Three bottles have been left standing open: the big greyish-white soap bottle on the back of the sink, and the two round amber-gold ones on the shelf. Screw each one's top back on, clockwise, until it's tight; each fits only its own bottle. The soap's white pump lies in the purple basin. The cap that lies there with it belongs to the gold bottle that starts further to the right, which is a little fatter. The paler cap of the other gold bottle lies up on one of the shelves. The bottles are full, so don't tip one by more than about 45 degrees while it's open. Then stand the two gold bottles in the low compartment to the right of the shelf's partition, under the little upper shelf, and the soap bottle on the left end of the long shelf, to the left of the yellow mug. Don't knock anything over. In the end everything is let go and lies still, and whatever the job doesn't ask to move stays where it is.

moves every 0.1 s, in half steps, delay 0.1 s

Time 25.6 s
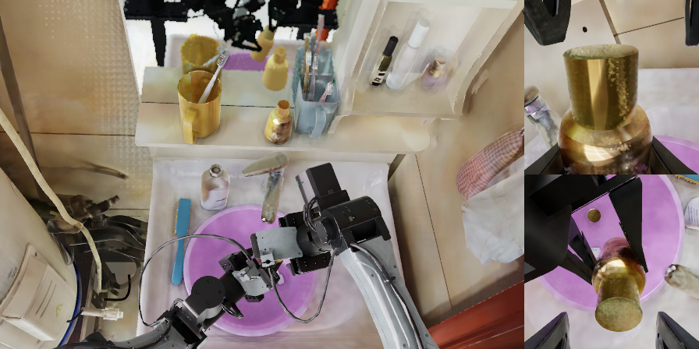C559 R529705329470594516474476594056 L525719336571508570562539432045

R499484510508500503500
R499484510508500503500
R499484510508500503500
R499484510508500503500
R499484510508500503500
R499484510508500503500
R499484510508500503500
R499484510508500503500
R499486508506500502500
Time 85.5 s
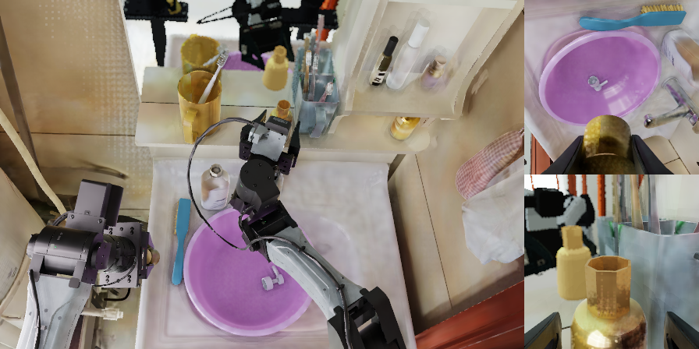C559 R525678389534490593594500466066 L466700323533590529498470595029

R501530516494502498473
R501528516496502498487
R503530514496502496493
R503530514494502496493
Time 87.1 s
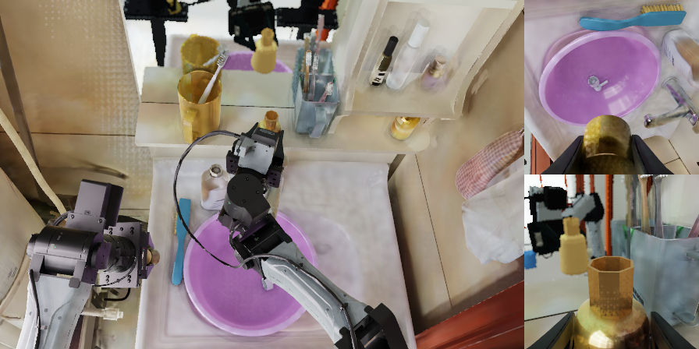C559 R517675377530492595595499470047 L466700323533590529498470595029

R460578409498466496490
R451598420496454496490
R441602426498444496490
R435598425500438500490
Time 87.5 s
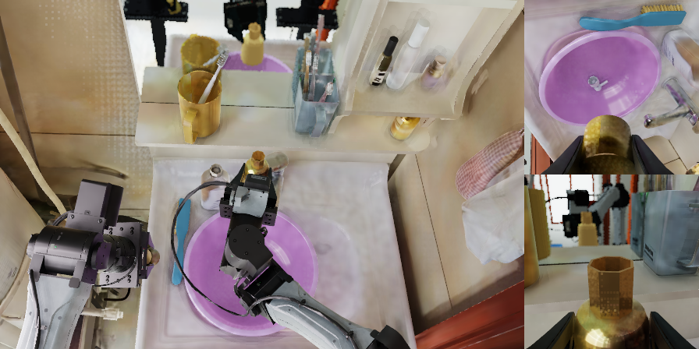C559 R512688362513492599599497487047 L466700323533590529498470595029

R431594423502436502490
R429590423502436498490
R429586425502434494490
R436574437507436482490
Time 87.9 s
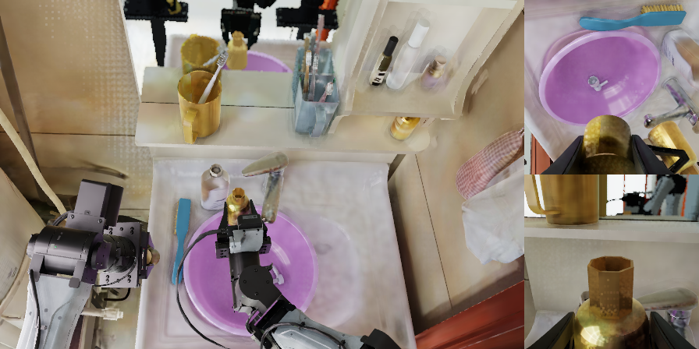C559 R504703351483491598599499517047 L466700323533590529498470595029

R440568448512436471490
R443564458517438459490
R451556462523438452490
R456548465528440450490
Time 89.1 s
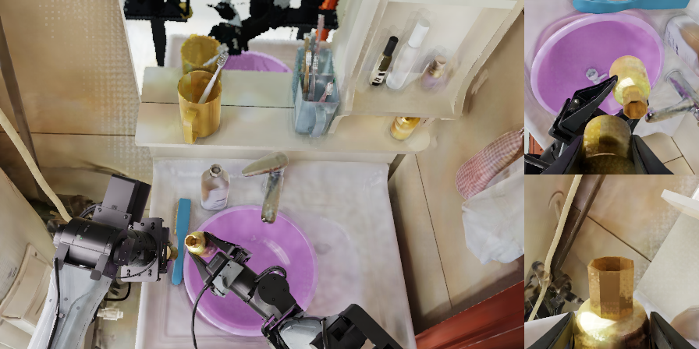C559 R485721337421493561558457569047 L476702326533590527499472596029

R491518485 L521510514
R495514490 L515514511
R499512492 L514518507502502502490
R499510492 L510522503
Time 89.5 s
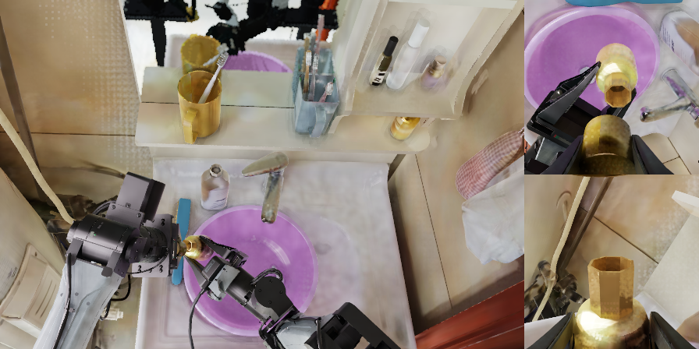C559 R484722336421493560557456570047 L478702329533589530497469595029

R499508492 L508526497
R501508492 L506522494
R501508492 L506518494
R501508492 L506518494
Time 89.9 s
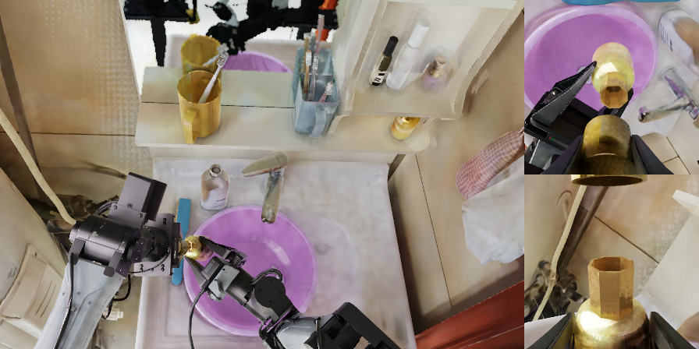C559 R484722336420493560557456570047 L478703329533589530497469595029

R501508492 L506518494
R501508492 L506518494
R500510494 L504516494
R502514496 L504516496
R504512498 L504512496
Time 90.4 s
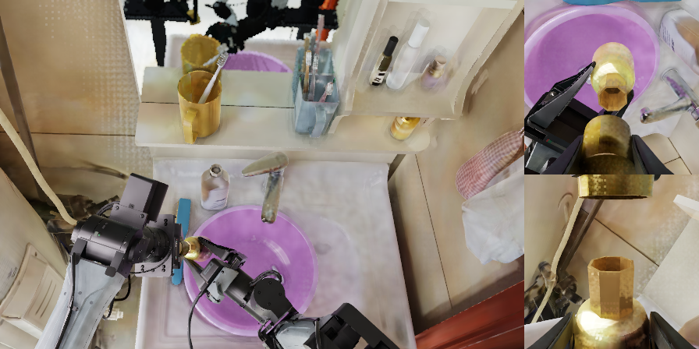C559 R483722335420492560556455569047 L479704329533590529498470595029

R504510498 L502510496
R504508498 L502510496
R502508498 L502510496
R502508498 L502510496
R502508498 L502510496
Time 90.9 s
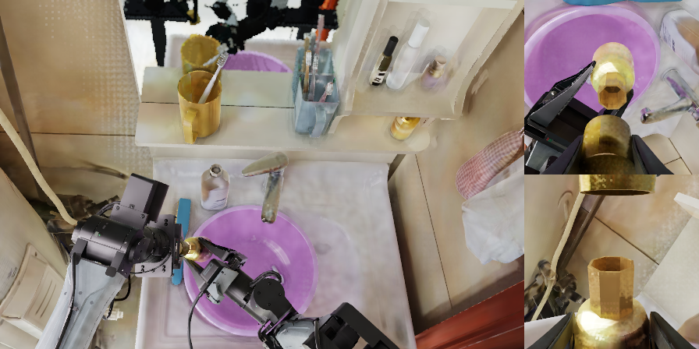C559 R483722335421493560556455569047 L479705328533590529498470595029

R502508498 L502506498
R502508498 L502504500
R502506498
R502506498
R502506498
R502504498
R502504498
R502504498
R502504498
R502504498
R502504498
hold
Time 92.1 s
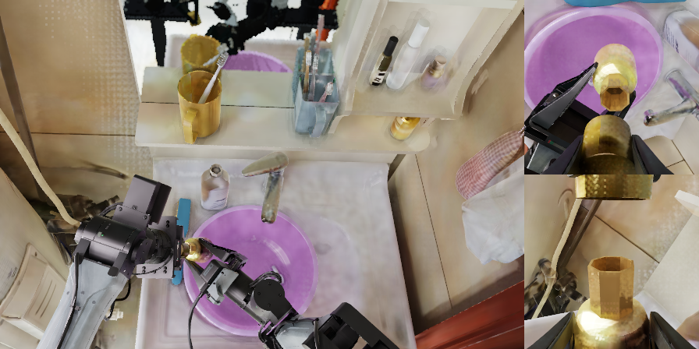C559 R484723335421493561556455569047 L479705328532590529499470595029

hold
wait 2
R523476514495510510490
R544452527489520519490
R563428539484530529490
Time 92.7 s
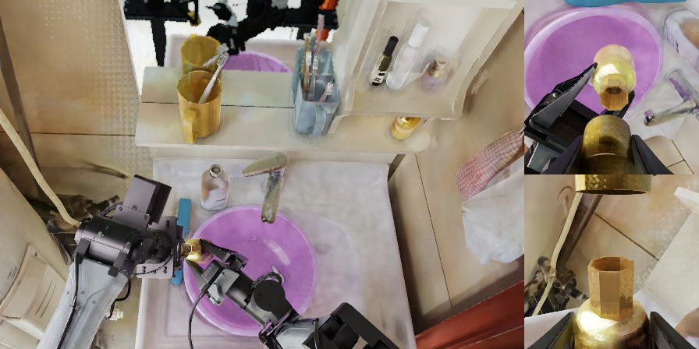C559 R484723335422495562558456569047 L479705328532590528499470595029

R575402545485536537490
R587398552483540539490
R588406554481540539490
R582400556485540537490
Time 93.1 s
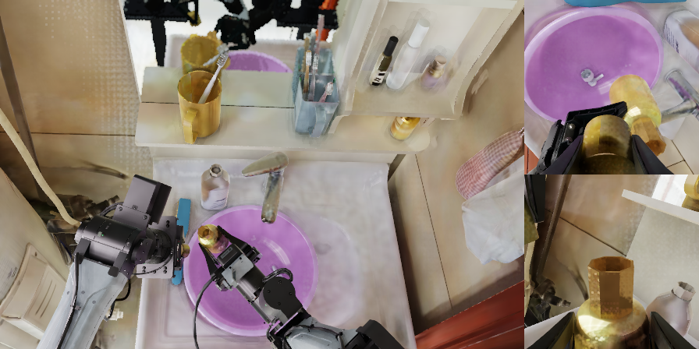C559 R495713341436493576574471560047 L479705328532590528499470595029

R576390558489538537490
R566370559498536534490
R560354560502536532490
R554350558506534528490
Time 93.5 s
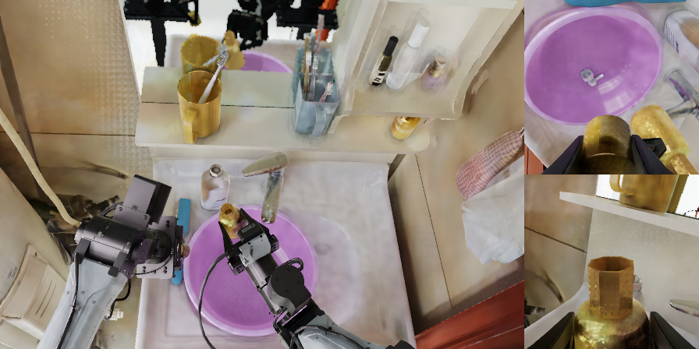C559 R502705348449495586585482549047 L479705328532590528499470595029

R554350556506534526490
R556352554506534525490
R559350550508534525490
R559350550508532525490
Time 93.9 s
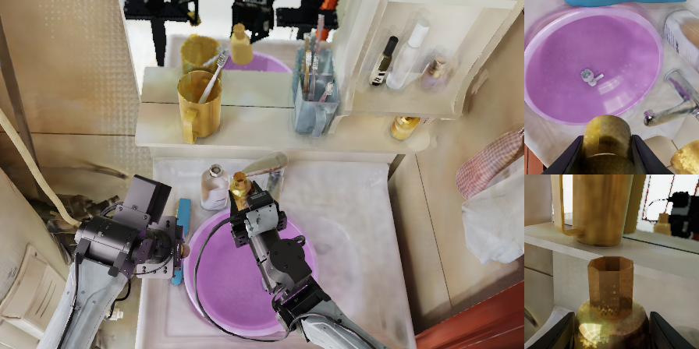C559 R507689358465495594593488534047 L479705328532590528499470595029

R559352548508532525490
R550376556508526523490
R542404563509522519490
R527450576503514512490
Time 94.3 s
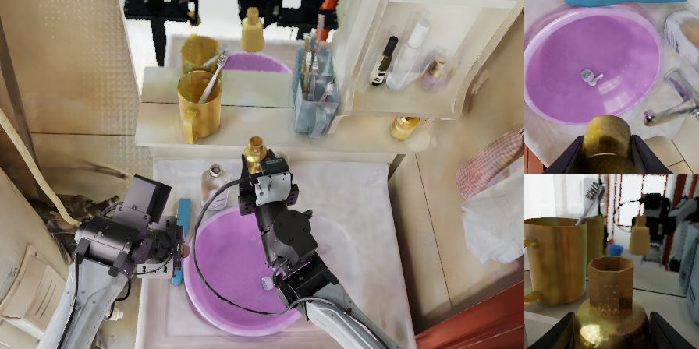C559 R512673365477491597597494522047 L479705328532590528499470595029

R514478581501508508490
R508484585503504508490
R504478581505502508490
R504466554507498511490
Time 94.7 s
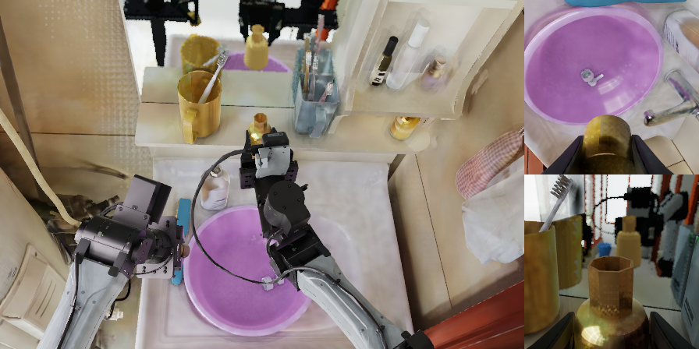C559 R513676380484494599599495515047 L479705328532590528499470595029

R503462544507496511490
R503458542509496511490
R505460536509498509490
R506474526507498509490
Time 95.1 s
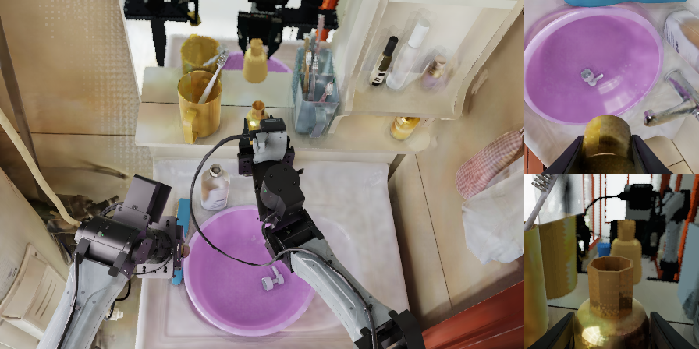C559 R513677387484493599599495516047 L479705328532590528499470595029

R507480521507498509490
R509482517507498509490
R511488515506498506490
R511490513506498506490
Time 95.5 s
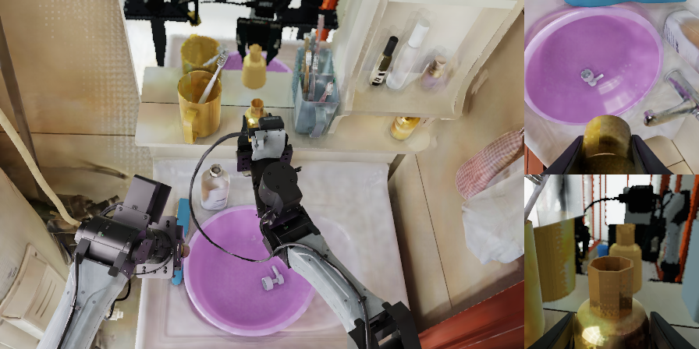C559 R512678388484492598599496516047 L479705328532590528499470595029

R511496511504498506490
R509506511
R509514511
R509518513
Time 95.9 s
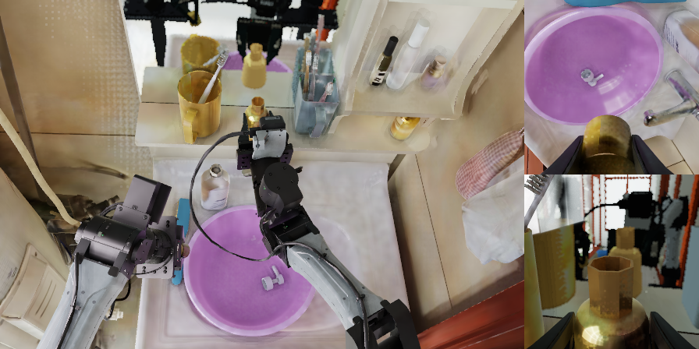C559 R512677388484489598599497515047 L479705328532590528499470595029

R509518511
R511514511
R511512511
R509512511
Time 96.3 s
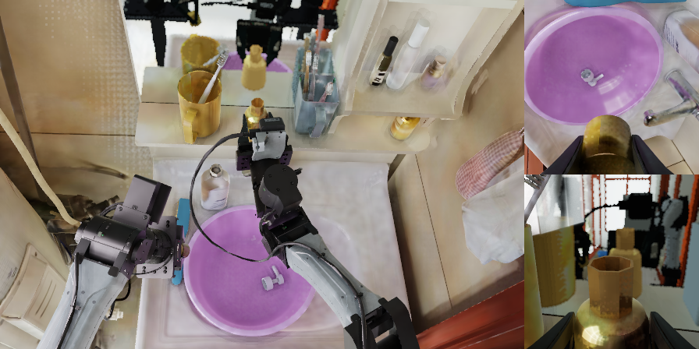C559 R512678389484488598599498516047 L479705328532590528499470595029

R509512511
R511512511
R511512511
R509512511
R509512511
R511512511
R509512511
R509512511
R511512511
R511512511
R511512511
R509512511
R509512511
R507512509
R505512508
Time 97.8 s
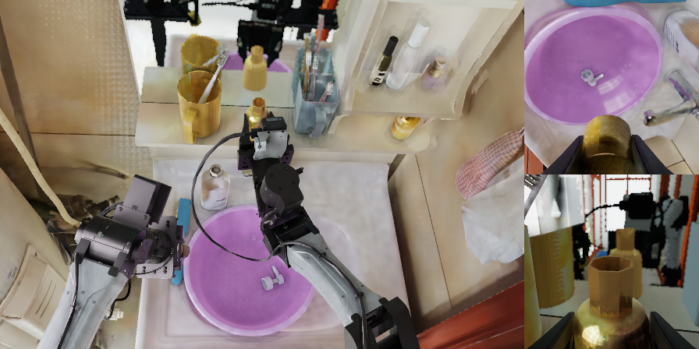C559 R513678389484488598599498516047 L479705328532590528499470595029

R505512508
R506512506
R506512506
R506512506
R506512506
R505512508
R506512506
R504512506
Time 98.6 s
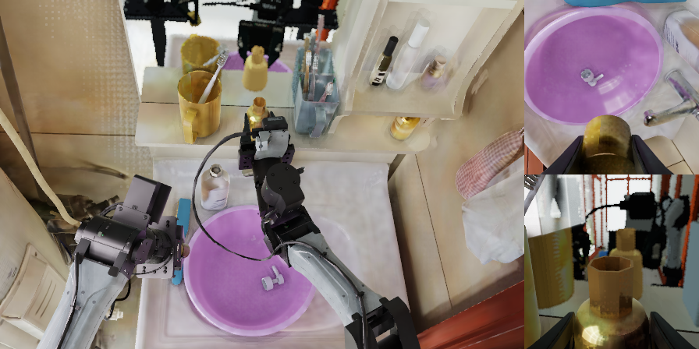C559 R513678389484488598599499516047 L479705328532590528499470595029

R502512504
R502512504
R502512504498500498522
R502512504498500498522
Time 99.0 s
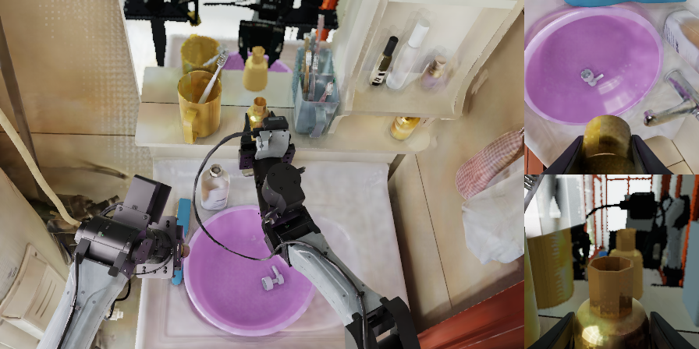C559 R513678389484488598599499516050 L479705328532590528499470595029

R502512504496500498514
R502512504
R502512504
R502512504
R500512504
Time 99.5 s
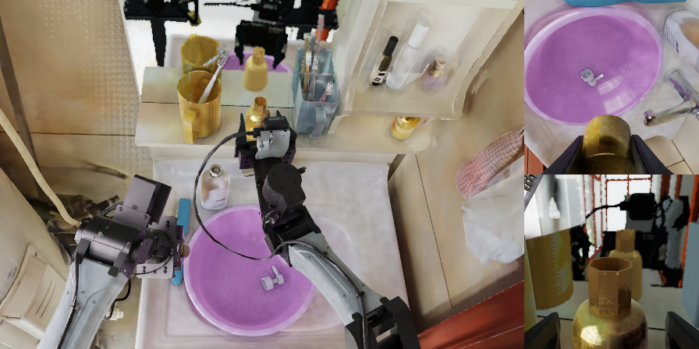C559 R514678389484488598599499516067 L479705328532590528499470595029

R500508504
R498512506
R495514510
R495514510
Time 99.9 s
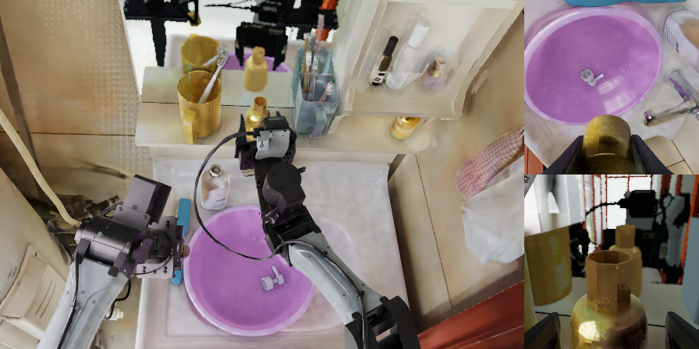C559 R513680390483490598599499516068 L479705328532590528499470595029

R495510510
R497504510
R497502510
R497500510
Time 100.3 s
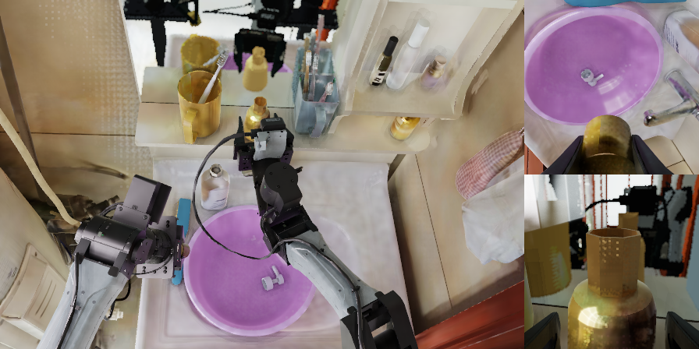C559 R513683391483491598599498517068 L479705328532590528499470595029

R497498508
R498490504
R498486504
R498486502
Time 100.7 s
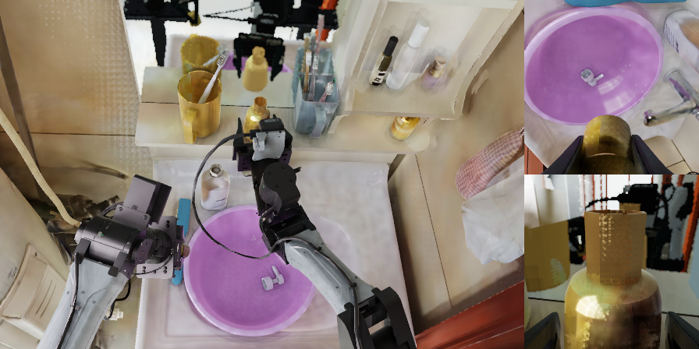C559 R513685392483491598599498517068 L479705328532590528499470595029

R500486502
R500484502
R500486502
R500486502
R500486502
R500486502
R500486502
R498486502
R498488502
R498486502
R500486502
R500486502
R500486502
R500486502
R498486502
R498486500
R500488500
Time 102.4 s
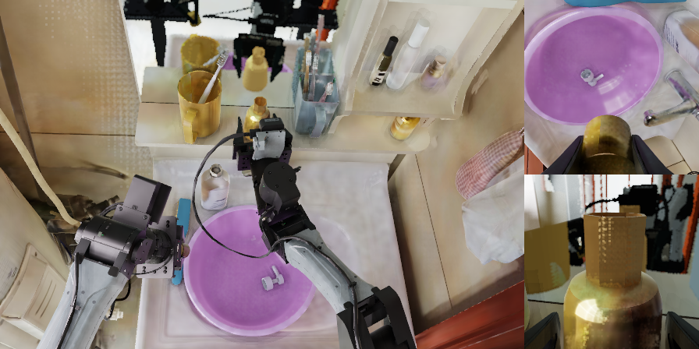C559 R512685392483491598599498517068 L479705328532590528499470595029

R500490500
R500490500
R500490500
R500490500
R500490500
R500494500
R500496500
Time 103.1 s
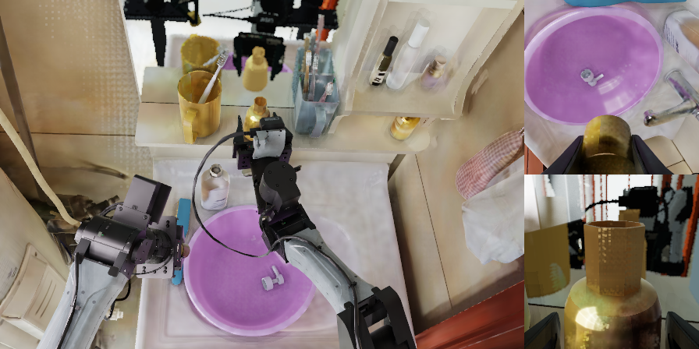C559 R512684393483490598599498517068 L479705328532590528499470595029

hold
hold
R500498498502500500471
R500498498502500500471
R500500500500500500486
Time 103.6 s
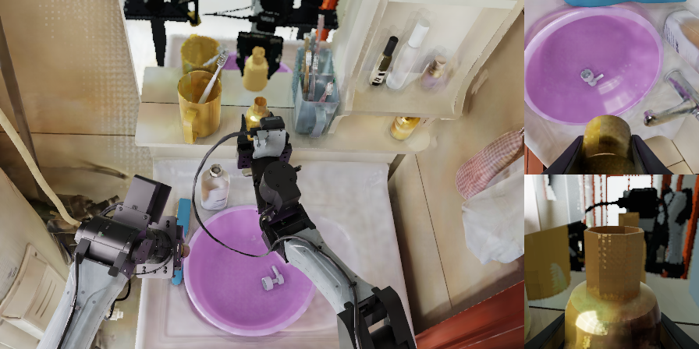C559 R512683393483489598599499516051 L479705328532590528499470595029

R500502500500500500489
R500500498500500500489
R500502498500500500489
R500502500
R500502500
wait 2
R500482496
R498462494
R502450476
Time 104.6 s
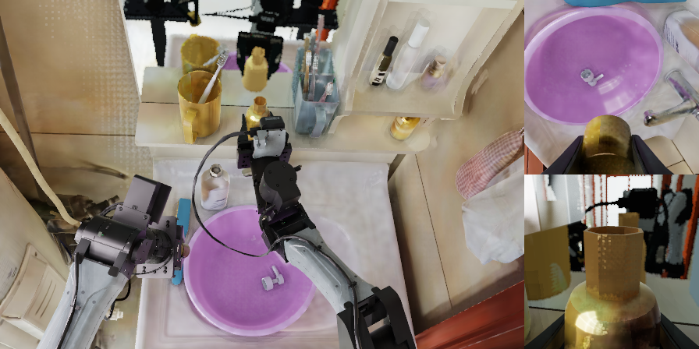C559 R512683393483491598599498517051 L479705328532590528499470595029

R505438456
R508436416
R512436381508500505490
R504462362508496503490
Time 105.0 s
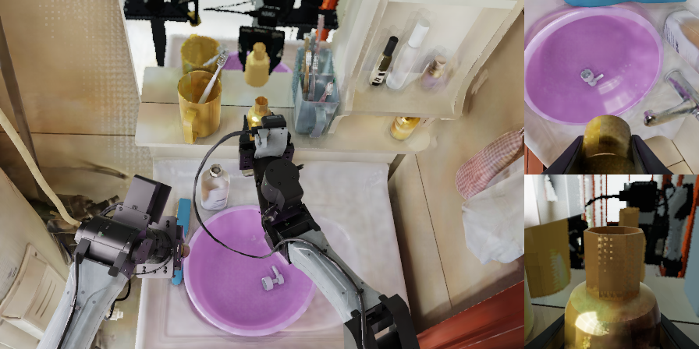C559 R514680386483493598599498517051 L479705328532590528499470595029

R496490363506492502490
R484542387502488500490
R473580406498482498490
R464606417496478498490
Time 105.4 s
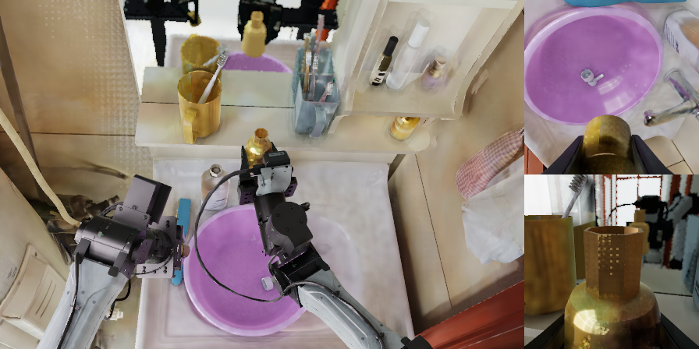C559 R511683368476489597597499524051 L479705328532590528499470595029

R457614421494474498490
R452608418496470498490
R448612420496468498490
R443622426494466494490
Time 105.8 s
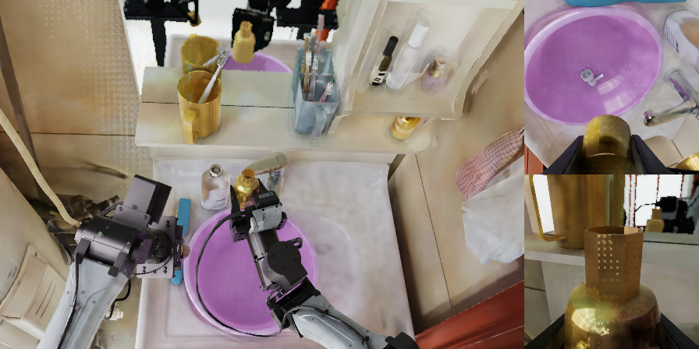C559 R507697358467488593594499534051 L479705328532590528499470595029

R443630430493464487490
R442608438502462476490
R444586444512458467490
R442568448523456458490
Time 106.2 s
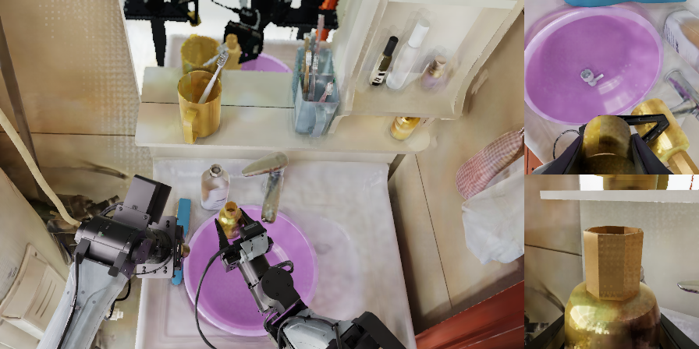C559 R499715350451490587587495549051 L479705328532590528499470595029

R442562448529454452490
R446556448530456450490
R449550450531458452490
R459530453527468464490
